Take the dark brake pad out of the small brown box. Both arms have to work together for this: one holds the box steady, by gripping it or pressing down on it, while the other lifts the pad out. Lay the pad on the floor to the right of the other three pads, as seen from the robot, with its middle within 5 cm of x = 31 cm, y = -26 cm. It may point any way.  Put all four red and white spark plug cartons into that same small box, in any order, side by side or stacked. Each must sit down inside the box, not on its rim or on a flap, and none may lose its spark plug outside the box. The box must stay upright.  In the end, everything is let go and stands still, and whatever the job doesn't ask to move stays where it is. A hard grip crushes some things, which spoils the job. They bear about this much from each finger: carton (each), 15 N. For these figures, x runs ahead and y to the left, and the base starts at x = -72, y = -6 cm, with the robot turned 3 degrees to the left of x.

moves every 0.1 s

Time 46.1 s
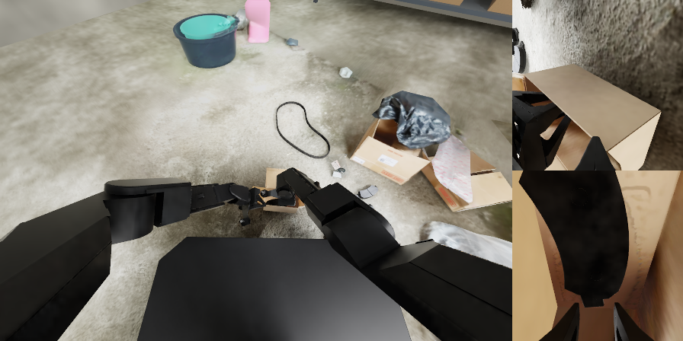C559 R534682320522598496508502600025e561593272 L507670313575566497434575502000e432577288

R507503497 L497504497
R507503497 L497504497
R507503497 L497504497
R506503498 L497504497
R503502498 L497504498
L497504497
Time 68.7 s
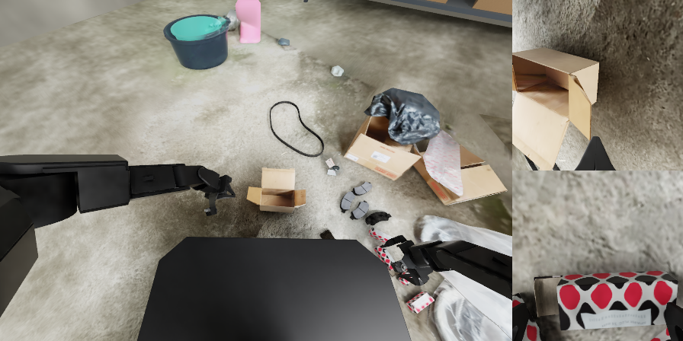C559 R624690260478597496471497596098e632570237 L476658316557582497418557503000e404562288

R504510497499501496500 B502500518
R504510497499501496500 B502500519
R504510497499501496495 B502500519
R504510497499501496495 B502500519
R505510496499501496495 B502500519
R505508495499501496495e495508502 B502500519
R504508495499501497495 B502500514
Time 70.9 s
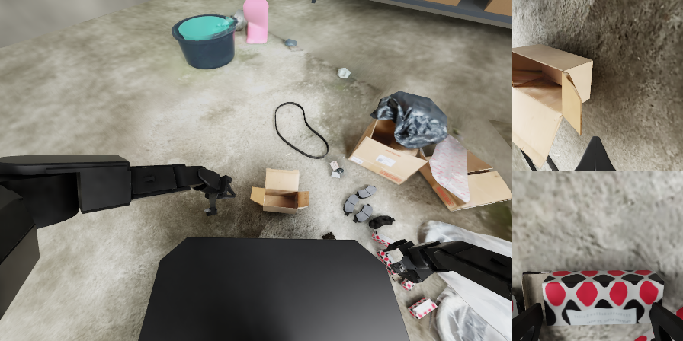C559 R626683260483598494470501596078e634563238 L477653317557582497418558502000e405556289

R494461504500498502500
R483449526502493502500
R468445546504489503500
R447453564506485506500
R441461568505482505500
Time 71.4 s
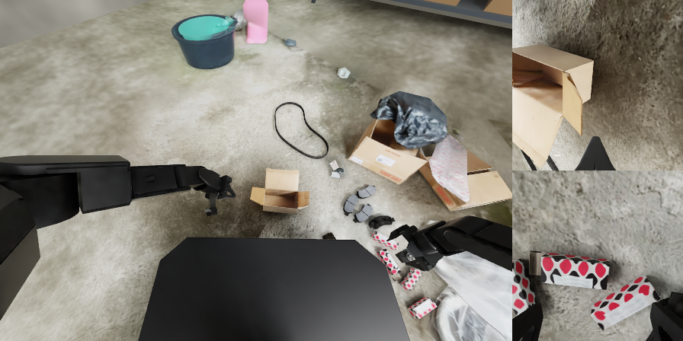C559 R620662271487598489456504590078e639551241 L477653316558582497418558502000e405556289

R440469562504481504500
R432476556503481505500
R425480552502480506500
R427479551503479505500
R428481547502479504500
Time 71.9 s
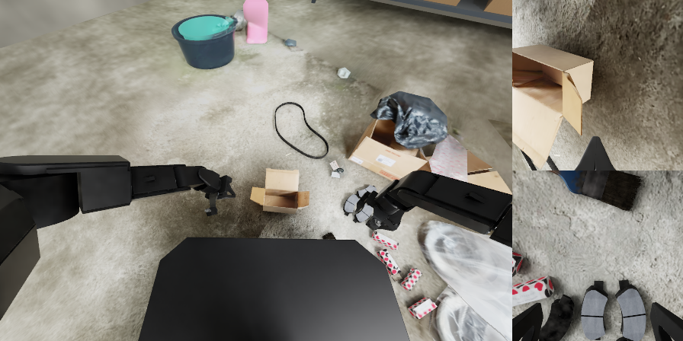C559 R594652295489598485430503571078e631555261 L477653316558582497418558502000e405556289

R427483542502479503500
R424487538502479503500
R423489533501479503500
R425494530501479502500
R428497529501480501500
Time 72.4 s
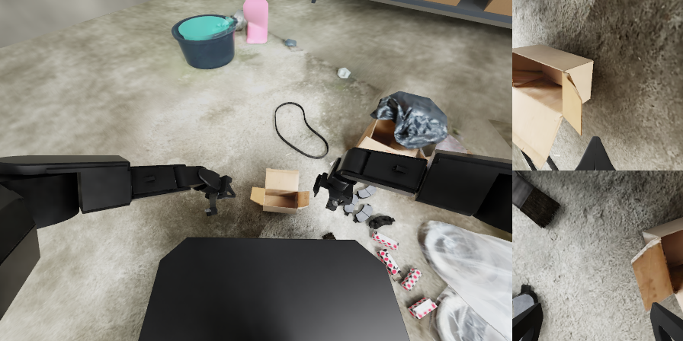C559 R559649311492598481409501542078e609558285 L477653316558582497418558502000e405556289

R431502523501482500500
R430505521502482500500
R438515515501485500500
R449524513501488500500
R469530510501493499500
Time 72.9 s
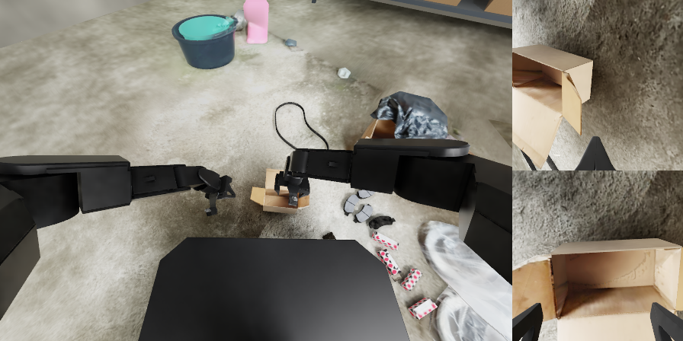C559 R528656319495598482401498515078e581562299 L477653316558582497418558502000e405556289

R483532508501496498500
R494521502
R499509498
R499499502
R497497503
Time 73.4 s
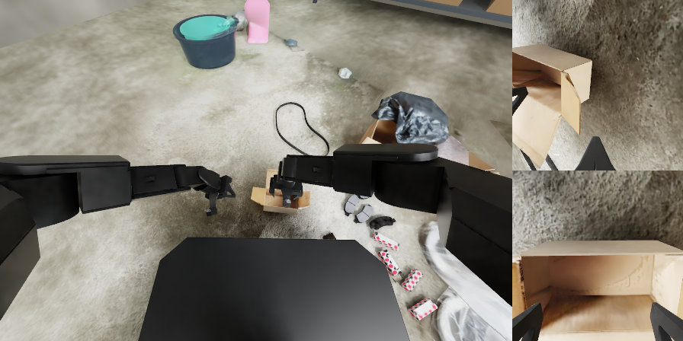C559 R526663319498598481401500513078e573565299 L477653316558582497418558503000e405556289

R498497503
R497497503
R497498501
R497499500
R497499500
R497499500
R497499501
R498499500
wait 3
R511483500500503500522
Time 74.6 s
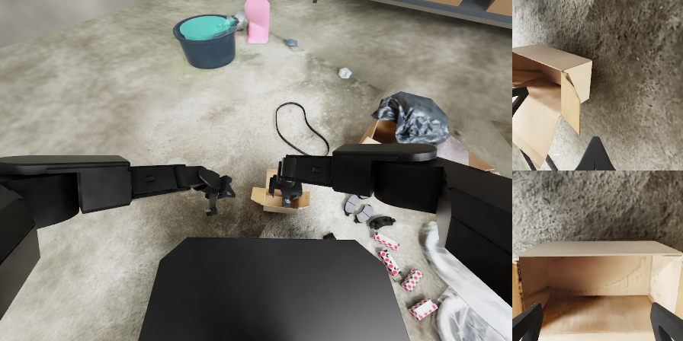C559 R526663319498598481401501513082e575564299 L477653316558582497418558503000e405556289

R522466499500506500522
R541460497500510502513
R562465496501514502500
R572481486500517501500
R571490481500518501500
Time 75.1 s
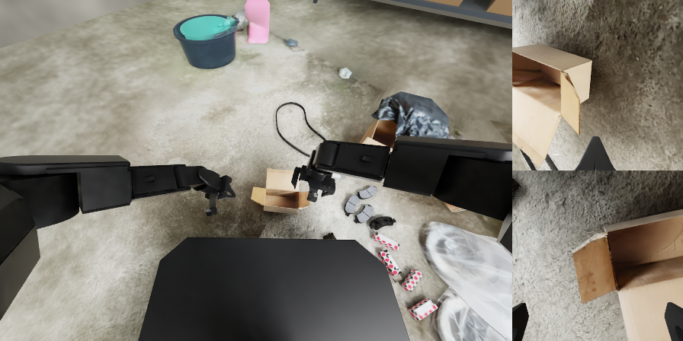C559 R551648318495599484407501536099e601558292 L477653316558582497418558503000e405556289

R566502470498519502500
R567506466498519502500
R568508466499520501500
R568509465499520500500
R564512460499519500500
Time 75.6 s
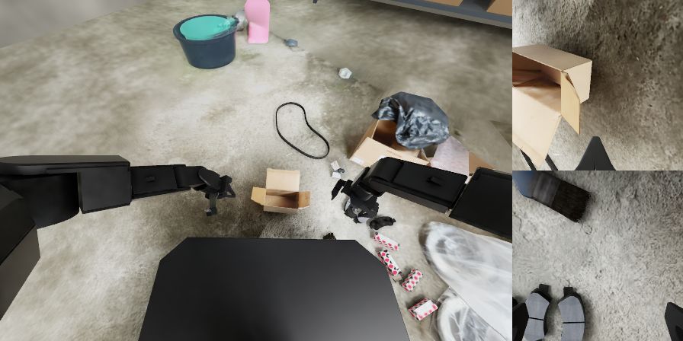C559 R583653302487598486424499565099e625557268 L477653316558582497418558503000e405556289

R562514458499519500500
R562515454499520499500
R563517453499520498500
R564519449498520498500
R564521446498520497500
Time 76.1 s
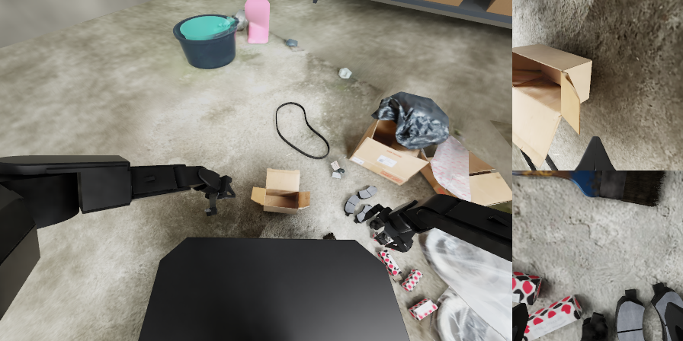C559 R607662281480598492449497586099e637554247 L477653316558582497418558503000e405556289

R559524447498518496500
R554527449498516496500
R542527460498513497500
R536527466497510497500
R522516483499506498500
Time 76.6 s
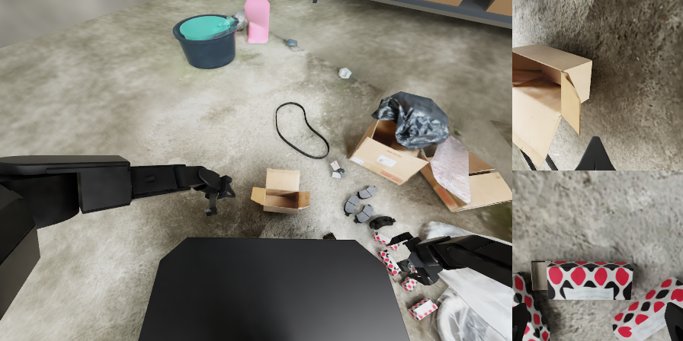C559 R626674261482598495468500595099e638555236 L477653316558582497418558503000e405556289

R507508492499503499500
R499501498
hold
hold
hold
R499501499
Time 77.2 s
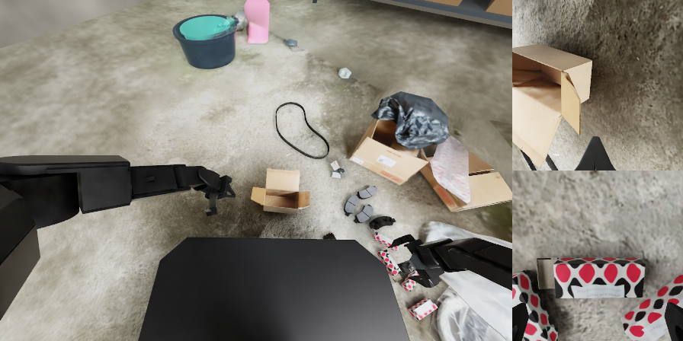C559 R627675261482598495470500595099e638556236 L477653316558582497418558503000e405556289

R499501498
hold
hold
hold
hold
R499506501
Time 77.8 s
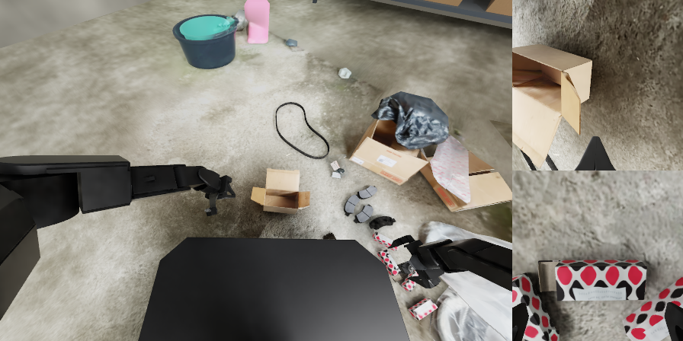C559 R626676260482598495470500595099e638557236 L477653316558582497418558503000e405556289

R498511501
R499513501
R502509501
R506507501
R506507502
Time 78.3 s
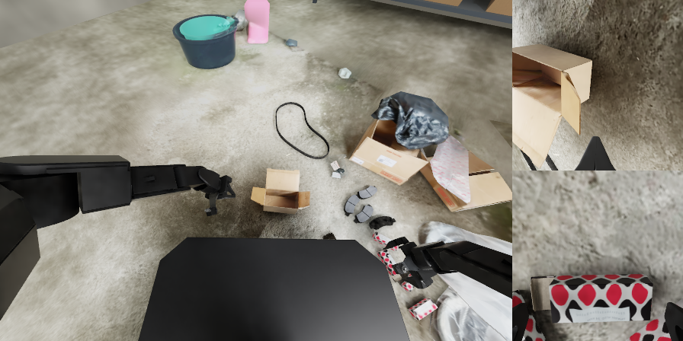C559 R625681260481598495472500596099e635561236 L477653316558582497418558503000e405556289

R504508503
R503507503
R504506502
R505503502
R504501502
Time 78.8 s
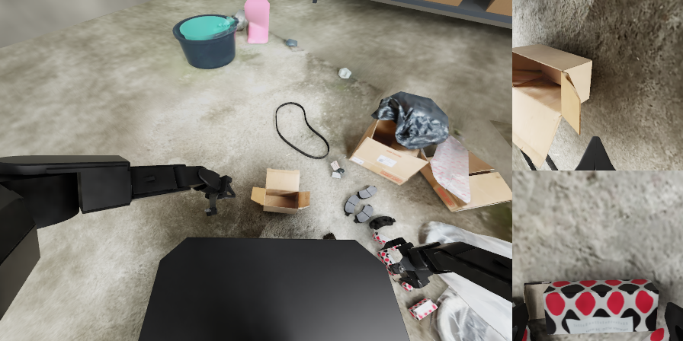C559 R624683260481598495472500596099e634564237 L477653316558582497418558503000e405556289

R504499503
R503499503
R503499503
R503499503
R503499502
R503500500
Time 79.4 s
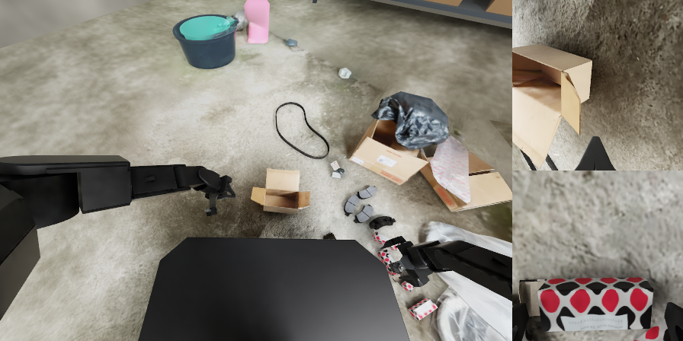C559 R625683261481598495471499596099e634564238 L477653316558582497418558503000e405556289

R503500499
R503500500
R502500501
R501500500
hold
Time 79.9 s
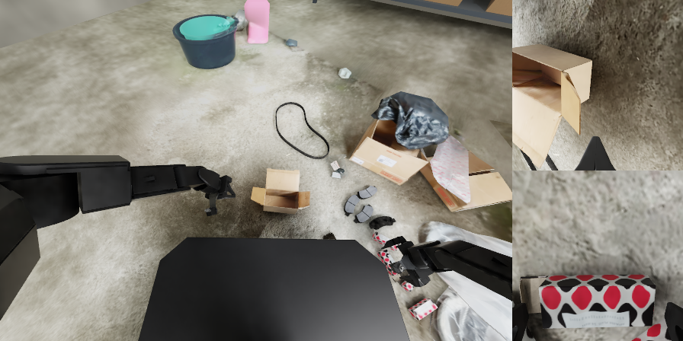C559 R625683261482598495471500596099e634564238 L477653316558582497418558503000e405556289

hold
R500503499
R500506499
R499507500
R496508501
R496509502
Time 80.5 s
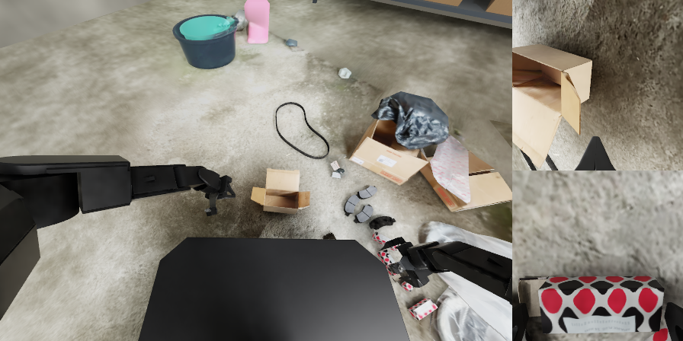C559 R626686260482598494471500596099e632565238 L477653316558582497418558503000e405556289

R498508501500499500500
R498505500
R498502501
R497501502
R498501502
R498501502
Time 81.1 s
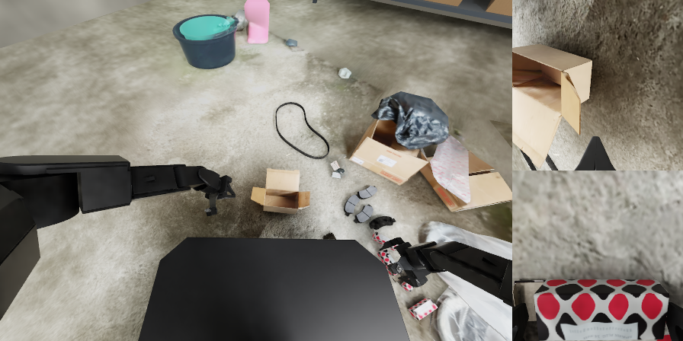C559 R626687260482598494470500595099e631567239 L477653316558582497418558503000e405556289

R497501501
R497501501
hold
hold
hold
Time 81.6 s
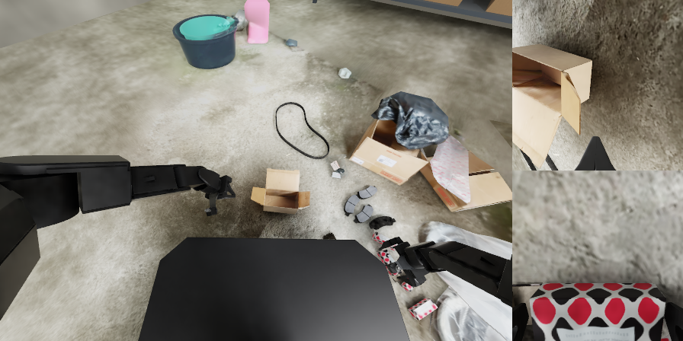C559 R625687261482598494470500595099e631567239 L477653316558582497418558503000e405556289

hold
R500500500500500500495
R500500500500500500495
R500500500500500500495
R500500500500500500495
R500500499500500500495
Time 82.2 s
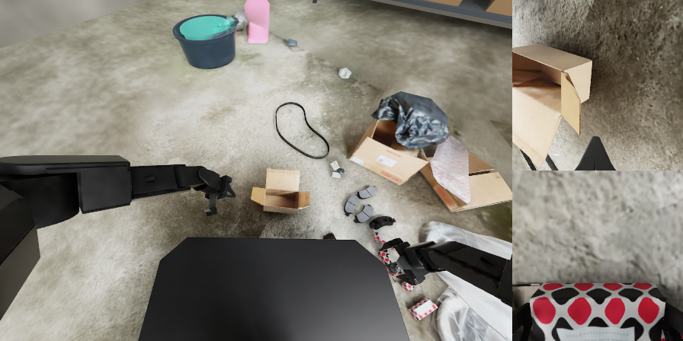C559 R625687261482598494470500595090e631567239 L477653316558582497418558503000e405556289

R500500500500500500495
R500500499500500500495
R501500500500500500495
R500500499500500500495
R500500499500500500495
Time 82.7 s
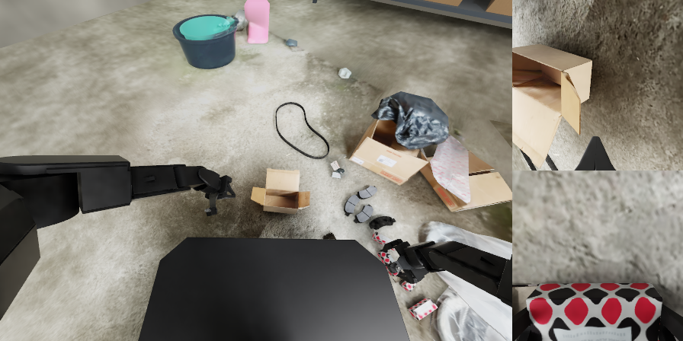C559 R625687261482598494470500595082e631567239 L477653316558582497418558503000e405556289

R500500499500500500495
R500500499500500500495
hold
R500500499500500500509
hold
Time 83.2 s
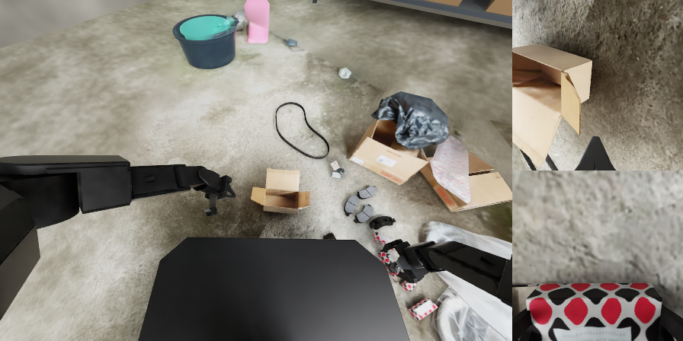C559 R625687261482598494470500595080e632566239 L477653316558582497418558503000e405556289

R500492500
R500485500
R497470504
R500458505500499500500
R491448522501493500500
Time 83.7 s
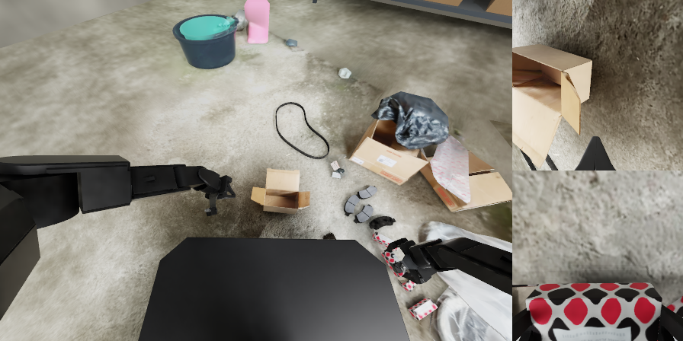C559 R625677260484598491468504595081e636559238 L477653316558582497418558503000e405556289

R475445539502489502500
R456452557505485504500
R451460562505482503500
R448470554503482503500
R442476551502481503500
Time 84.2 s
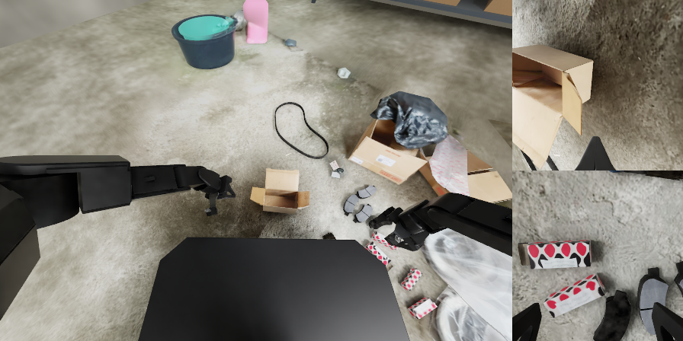C559 R610658283487598488446503584080e637552248 L477653316558582497418558503000e405556289

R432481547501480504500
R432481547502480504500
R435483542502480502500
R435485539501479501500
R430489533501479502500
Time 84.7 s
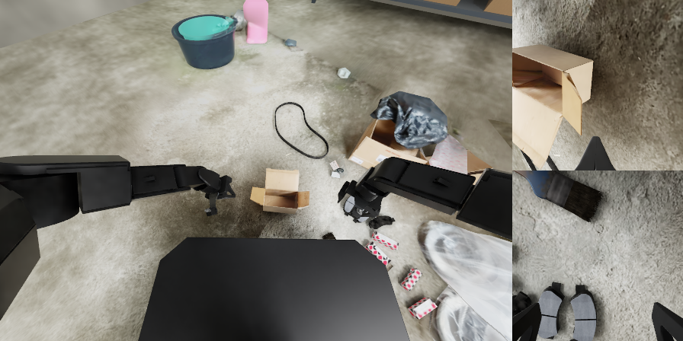C559 R579650304489598484420501560080e623557271 L477653316558582497418558503000e405556289

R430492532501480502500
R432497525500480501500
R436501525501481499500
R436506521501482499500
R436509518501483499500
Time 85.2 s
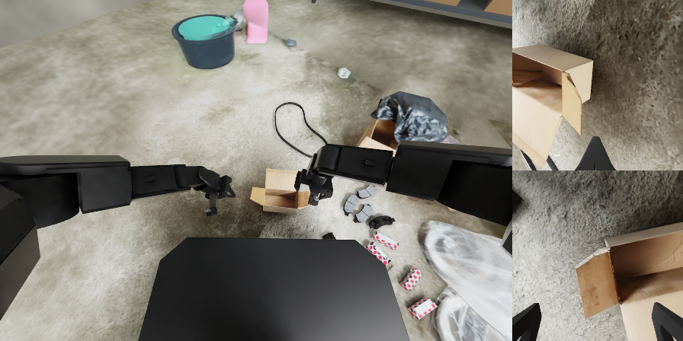C559 R543650316493598481404499529080e597559293 L477653316558582497418558503000e405556289

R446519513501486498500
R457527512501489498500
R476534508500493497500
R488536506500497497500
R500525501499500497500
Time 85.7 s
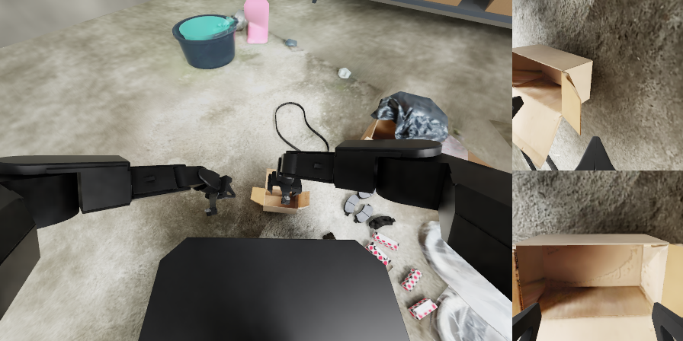C559 R524661321496598482401498512080e573563300 L477653316558582497418558502000e405556289

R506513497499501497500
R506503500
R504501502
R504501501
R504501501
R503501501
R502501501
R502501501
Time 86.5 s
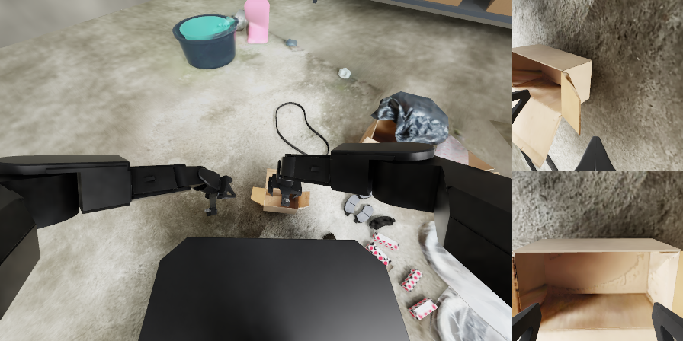C559 R525663320497598481401499512080e572565300 L477653316558582497418558503000e405556289

hold
hold
hold
R509484499500502500520
R517469498500504500520
R532460495500507503511
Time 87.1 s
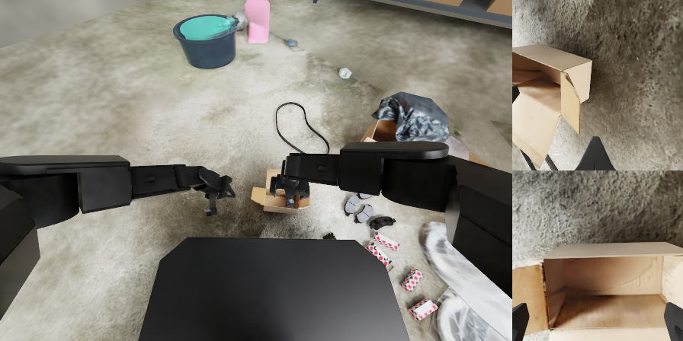C559 R531658318499598480401503517098e579563299 L477653316558582497418558503000e405556289

R544458499501510503500
R555472492501512503500
R556485486501513503500
R555495478499514503500
R556503470498514503500
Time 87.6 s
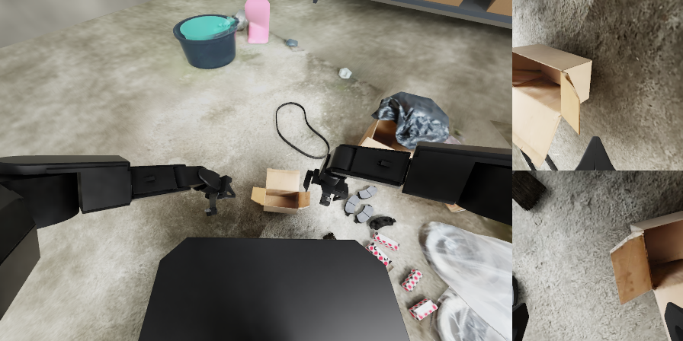C559 R561650314495598484408502539098e608557287 L477653316558582497418558503000e405556289

R556507469499515503500
R556507470500515502500
R553509467499515502500
R550511464499515502500
R549514462500515501500
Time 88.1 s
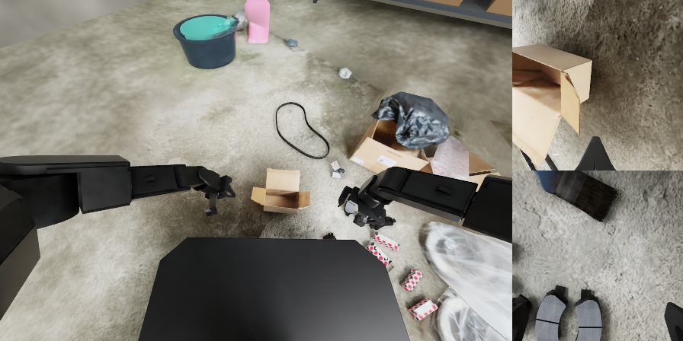C559 R589657297489598486421500562098e627556266 L477653316558582497418558503000e405556289

R550515460500515501500
R550517458499515500500
R553520457499516499500
R547524460499515499500
R543527461498513498500
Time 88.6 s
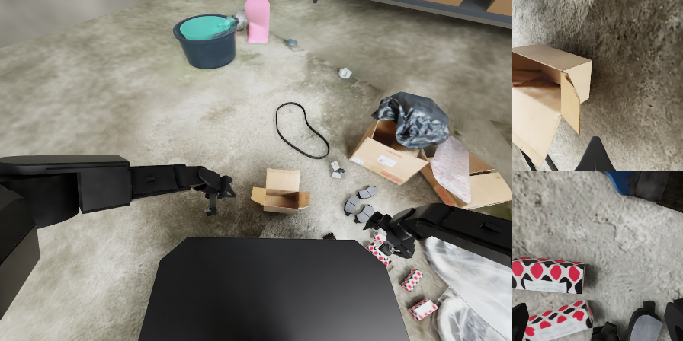C559 R609668276484598489438499578098e636555249 L477653316558582497418558503000e405556289

R532527472499510498500
R526526478500508498500
R513516491500505500500
R501507497499503500500
R492502505
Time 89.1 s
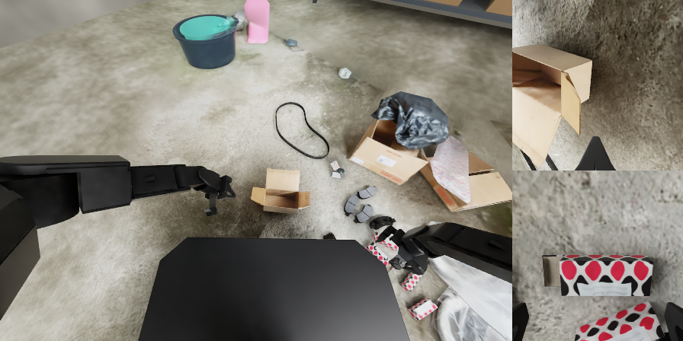C559 R620676268486598489444502583098e635558245 L477653316558582497418558503000e405556289

R489501506502501503500
R490500505501501502500
R492500504
R492500504
R494500504
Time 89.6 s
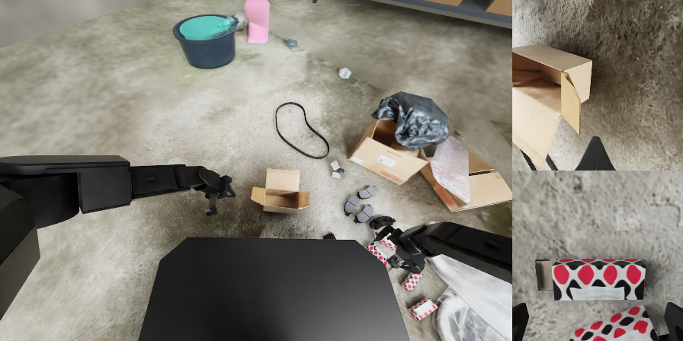C559 R619676268485598489445501584098e635559245 L477653316558582497418558503000e405556289

R497500502
hold
hold
R498509499
R497516498
R500519496
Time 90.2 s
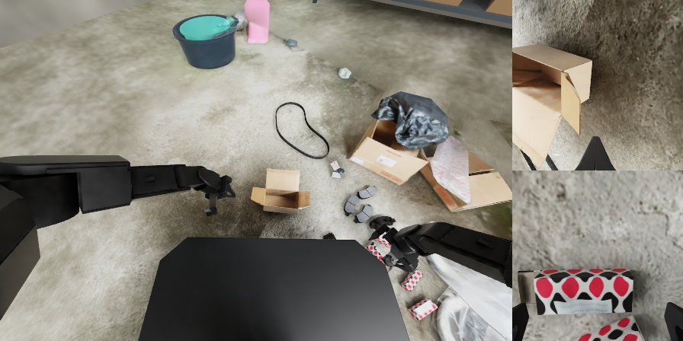C559 R615679270483598491445498584098e633561246 L477653316558582497418558503000e405556289

R506516493
R511513492
R511512491
R508509491
R507509491
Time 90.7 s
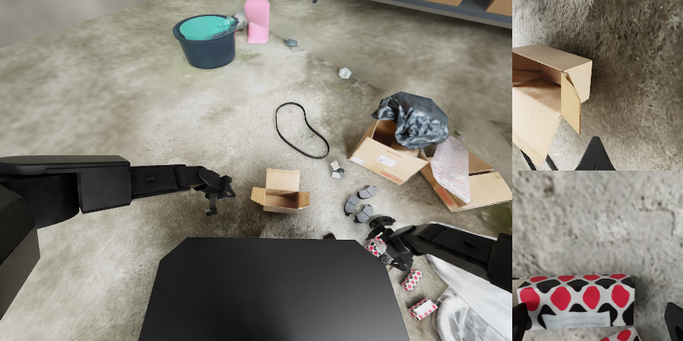C559 R615683271483598492446498584098e631565247 L477653316558582497418558503000e405556289

R507510491
R507512491
R506514490499498498500
R506513490499498497500
R506513490499499496500
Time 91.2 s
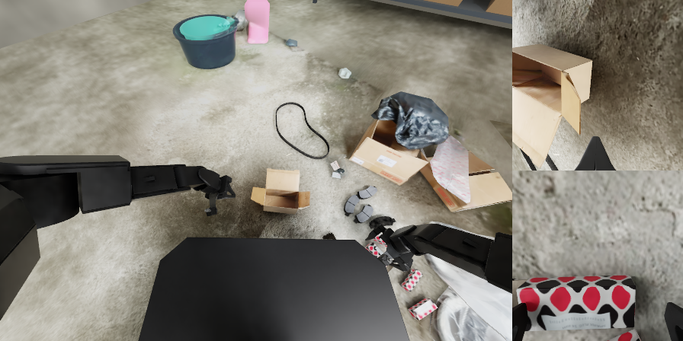C559 R616684271481598490446498584098e630565247 L477653316558582497418558502000e405556289

R506513490499499496500
R506513490499499497500
R506513490499499497500
R506513490499499496500
R506513490499499496500
R506513490499499497500
R505512491500498497500
R505512492500498497500 B501500495
R504512493500498497500 B501500493
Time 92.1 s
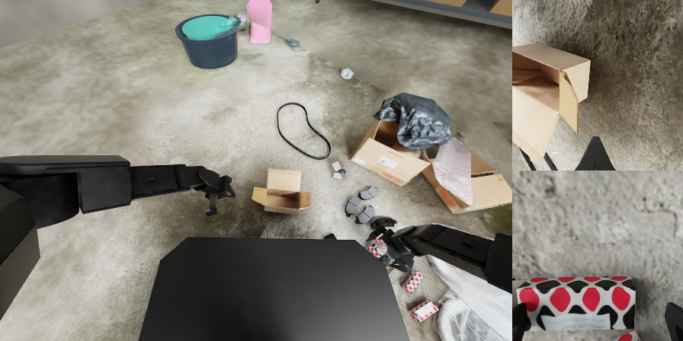C559 R616689271482598489447499585099e630570249 L477657318558582497418558503000e406561291

R503512494500498497500 B501500492
R503512495 B501500490
R502512496 B501500489
R502511497 B501500487
R501511498 B501500485
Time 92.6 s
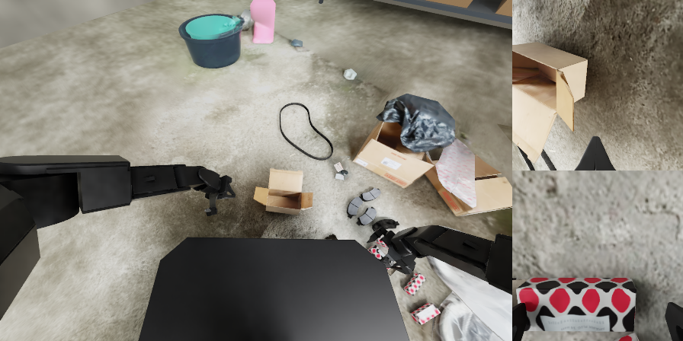C559 R617689270483598488447501585100e630570249 L477657318558582497418558503000e406561291

R501511500 B501500484
R500511501 B501500482
R499511502 B501500480
R499511503503498499500 B501500479
R498511504503498499500 B501500477
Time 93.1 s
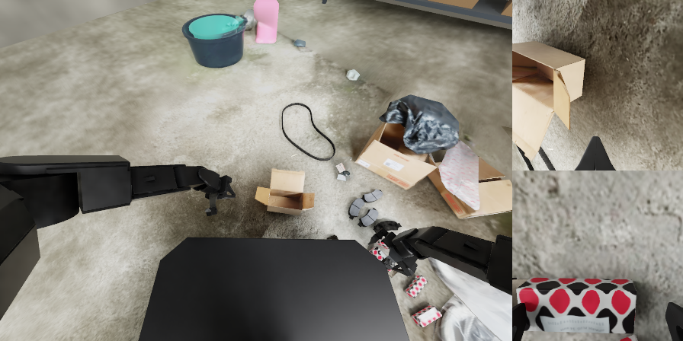C559 R616689264483598487447502585100e628570244 L476657315557582497418558503000e404561288

R498511504503498499500 B501500476
R497511505503498500500 B501500475
R497511506503498500500 B501500474
R497511506503498499500 B501500474
R497511505502498499500 B501500474
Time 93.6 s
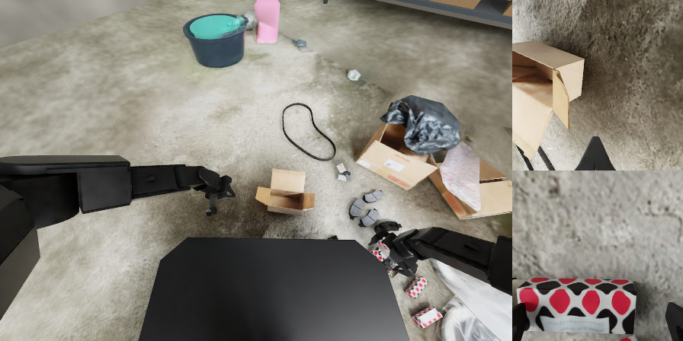C559 R616689264483598487447502585100e629570244 L476657315557582497418558503000e404561289

R496511505 B501500474
R497505504 B501500475
R497498504 B501500475
R499495502503499499500 B501500476
R502492499502500500500 B501500478
R504494497 B501500481
R508497493500501500500 B501500487
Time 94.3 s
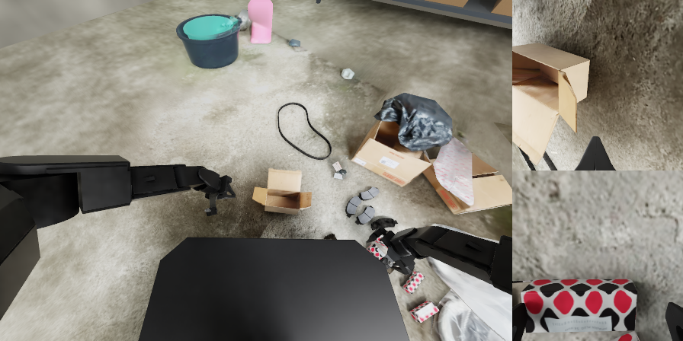C559 R616688269483598491447499585100e631569247 L478657319558582497418558503000e406561291

R514499488499502499500 B501500493
R515499488
R515498492
R513497497
R513498497
R513498496
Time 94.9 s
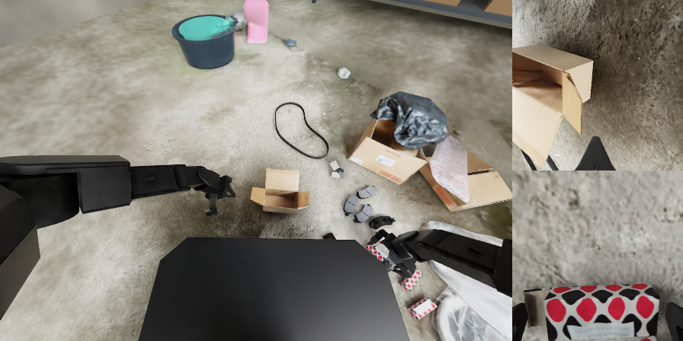C559 R616684266482598490447499585100e631564245 L477653316558582497418558503000e405556289

R513498497
R511498497
R506500497
R503501498
R501501498
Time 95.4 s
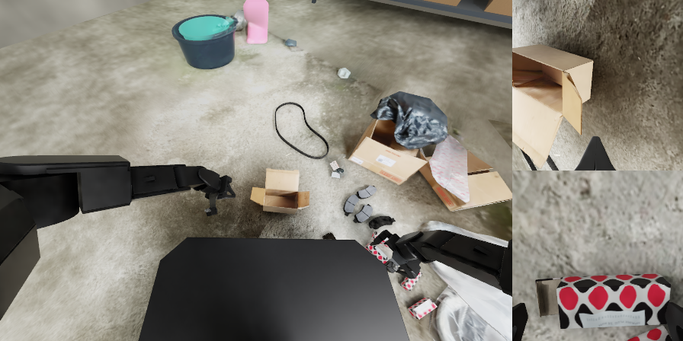C559 R619683265483598490447500585100e632563245 L477653316558582497418558503000e405556289

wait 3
R500501502
R499502505500499500500
R498502506
R495503508500498500500
R493503510501497500500
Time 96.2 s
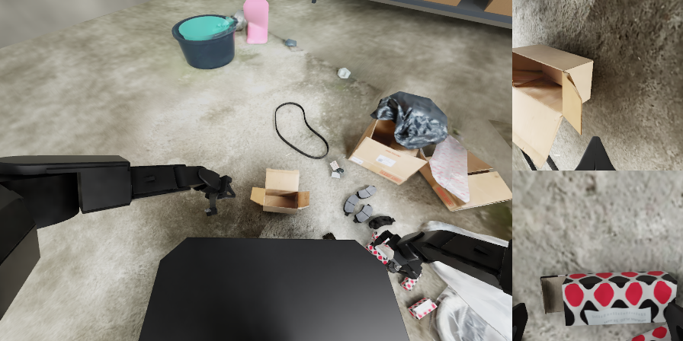C559 R620683265484598489447501585100e632563245 L477653316558582497418558503000e405556289

R494502513501497500500
R491503508
R491504505
R490504503
R490504503
